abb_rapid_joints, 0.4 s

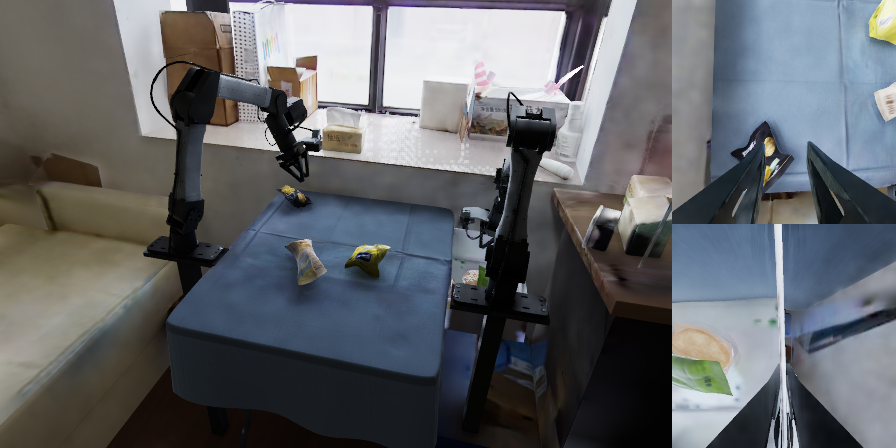R joints -4 116 59 -27 -15 -94, 346 -377 -54, 11 26 -96, 99 1 12, 5. L joints -26 104 84 -60 26 60, 302 169 124, -6 -46 -88, -100 -2 8, 45. Camera -879 -256 671, 84 23 -50, 26 -96 0
T_ROB_R: MoveAbsJ [-3.7,116.3,59.0,-26.9,-15.1,-94.1], vmax, fine, tool0;
T_ROB_R: g_MoveTo 4.5;
T_ROB_L: MoveAbsJ [-26.1,104.1,83.9,-60.2,26.3,59.6], vmax, fine, tool0;
T_ROB_L: g_MoveTo 44.7;

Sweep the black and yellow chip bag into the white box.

T_ROB_R: g_MoveTo 0.0;
T_ROB_L: MoveAbsJ [-8.1,107.6,91.5,-73.6,25.1,87.9], vmax, fine, tool0;
T_ROB_L: g_MoveTo 44.9;
